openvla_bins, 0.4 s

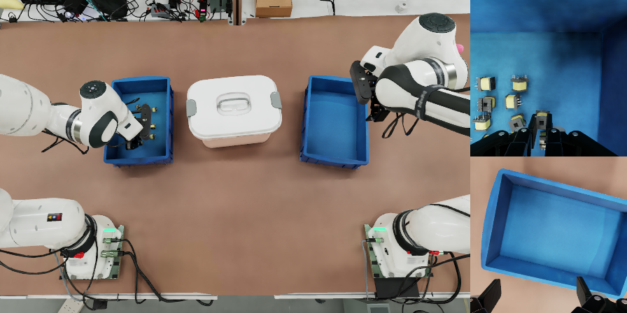R 418 -157 909, 1 34 94, -12 -93 34, 90. L -373 -57 1083, 3 36 93, 6 93 -36, 15. Camera 1040, -1 -35 -94

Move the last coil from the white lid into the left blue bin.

128 128 128 128 128 128 255 128 129 132 128 128 128 0
